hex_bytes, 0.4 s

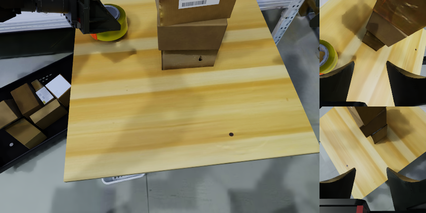R 276 285 330, -76 55 35, 49 14 86, 69. L -121 356 395, 82 41 39, 52 -30 -80, 69. Camera 528, -2 90 44, 100 3 0

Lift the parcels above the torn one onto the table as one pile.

7D58ECA7E9DD99F5FA3667E37F2A075BD98296E36C
